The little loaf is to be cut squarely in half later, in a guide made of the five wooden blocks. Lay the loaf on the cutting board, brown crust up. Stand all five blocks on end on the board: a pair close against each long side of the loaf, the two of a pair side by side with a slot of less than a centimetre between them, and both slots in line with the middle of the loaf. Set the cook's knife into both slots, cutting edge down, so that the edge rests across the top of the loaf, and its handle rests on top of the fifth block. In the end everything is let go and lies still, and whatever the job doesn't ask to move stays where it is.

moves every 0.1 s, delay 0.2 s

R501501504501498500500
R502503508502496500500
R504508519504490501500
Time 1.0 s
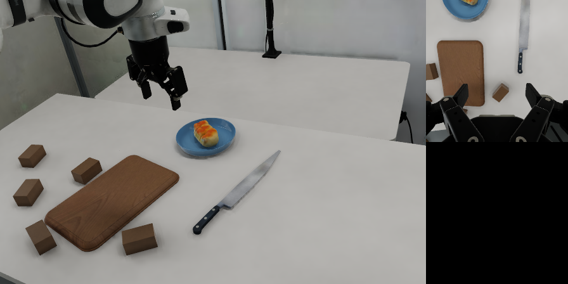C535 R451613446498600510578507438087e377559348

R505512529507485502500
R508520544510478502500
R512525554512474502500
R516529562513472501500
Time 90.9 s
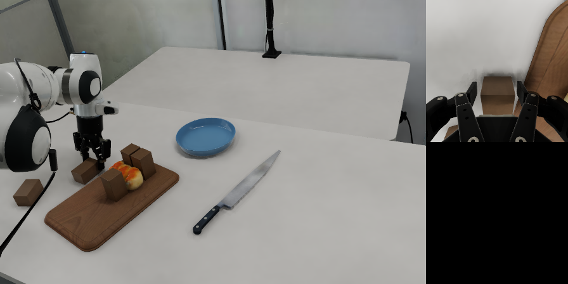C535 R376688496485596477584500446064e381592397

R500501502500499500460
R500501501500499500460
R500501501500499500460
R500501501500500500460
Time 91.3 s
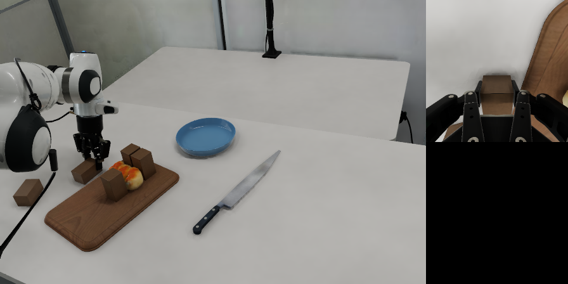C535 R376687496486596476584499446046e380592397

hold
hold
hold
hold
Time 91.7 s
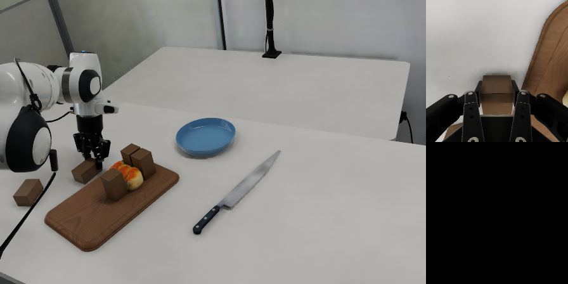C535 R376687497486596476584499447046e380592397

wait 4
R500492500
R500484499
R501469497498503497490
R501455495497506493490
R503450490494514485490
R504450486491520477490
R505457481491524472490
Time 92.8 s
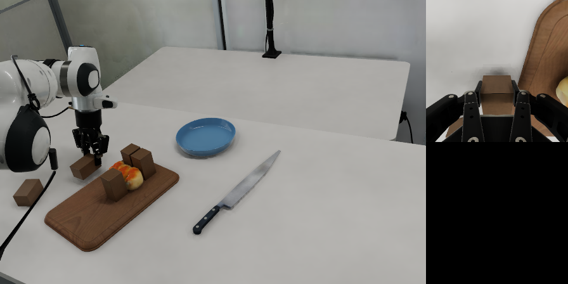C535 R377680496489596474582494443046e378592397

R505464481491526470490
R506471479493526468490
R508475478494526467490
R509478478496526466490
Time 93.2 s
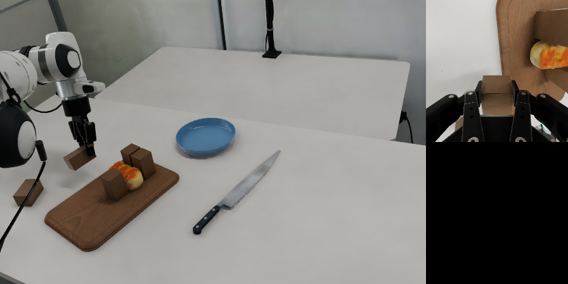C535 R378670491509593464560466428046e371592398

R509479478498526466490
R509481478499525466490
R509482477500524465490
R509484477502523464490
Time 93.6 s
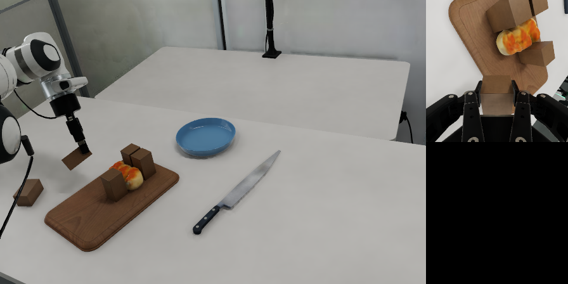C535 R381665484531584455525447419046e363592399

R509486478503522464490
R509487477505520463490
R509487476506519463490
R509488475507517462490
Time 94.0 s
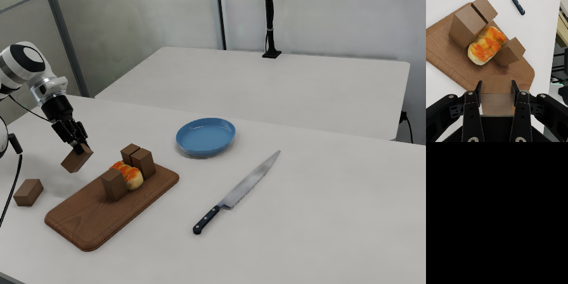C535 R383660478549570448486447416046e356593399

R510489473507516462490
R511491473508514462490
R512493473508513462490
R514498475508510464490
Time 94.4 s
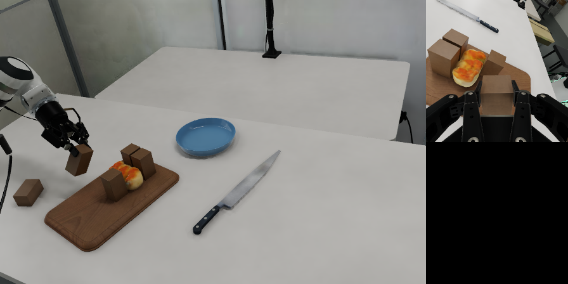C535 R385657472564551443454466418046e350596400

R515502477508508466490
R519512481506506474490
R523520484504504482490
R524523488502503491490
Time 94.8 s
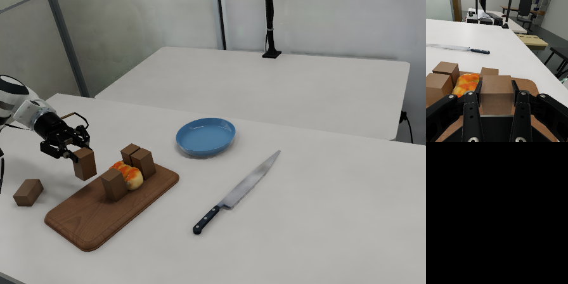C535 R387658467574531440439493421046e345598400

R524524492502501496490
R519520495
R515515496
R511509496
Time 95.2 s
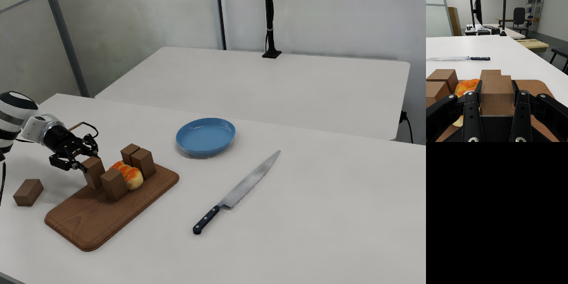C535 R393665465575525439437501423046e345601402

R508506497
R507504497
R507504497
R507504496
